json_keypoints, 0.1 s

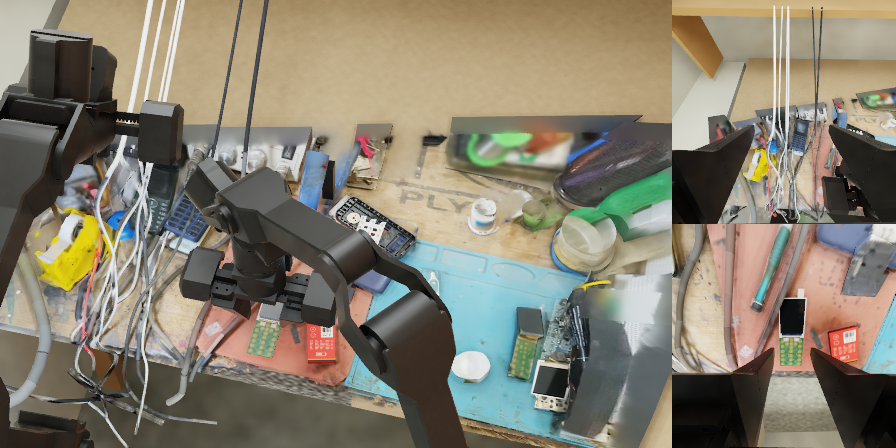R 260 54 39, 0 0 -100, -6 -100 0, 41. L 349 230 281, 75 1 -66, 1 -100 1, 86. Camera -366 -146 1219, 55 10 -83, 18 -98 0
{"right": {"points": [259.8, 54.7, 159.1, 261.3, 84.9, 39.1, 257.9, 24.0, 39.2]}, "left": {"points": [258.8, 229.4, 360.2, 349.5, 177.1, 281.2, 348.2, 283.1, 280.6]}}

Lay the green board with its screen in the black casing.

{"right": {"points": [260.0, 54.0, 148.2, 261.0, 85.3, 28.3, 257.8, 23.3, 28.1]}, "left": {"points": [258.7, 229.3, 360.3, 349.4, 177.0, 281.3, 348.1, 283.0, 280.7]}}
